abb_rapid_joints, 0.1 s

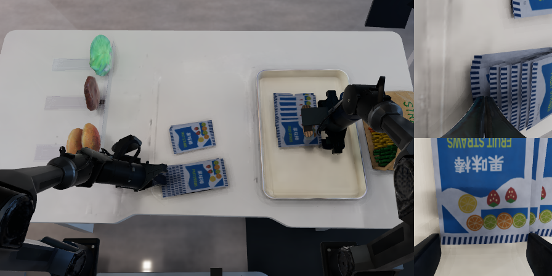R joints 2 101 -55 4 42 -91, 321 -280 31, 10 6 -99, 99 2 10, 72. L joints -18 92 -23 -78 32 46, 190 127 19, 9 -57 -81, 11 -81 58, 0. Camera -25 -1 857, 36 2 -93, 1 -100 -1
T_ROB_R: MoveAbsJ [2.1,101.4,-55.2,3.7,42.0,-91.4], vmax, fine, tool0;
T_ROB_R: g_MoveTo 71.8;
T_ROB_L: MoveAbsJ [-18.0,91.9,-22.6,-78.4,32.2,45.7], vmax, fine, tool0;
T_ROB_L: g_MoveTo 0.0;

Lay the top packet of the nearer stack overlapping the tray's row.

T_ROB_R: MoveAbsJ [1.7,101.5,-54.4,3.5,41.4,-91.3], vmax, fine, tool0;
T_ROB_R: g_MoveTo 66.0;
T_ROB_L: MoveAbsJ [-18.3,92.4,-22.8,-76.6,31.7,44.1], vmax, fine, tool0;
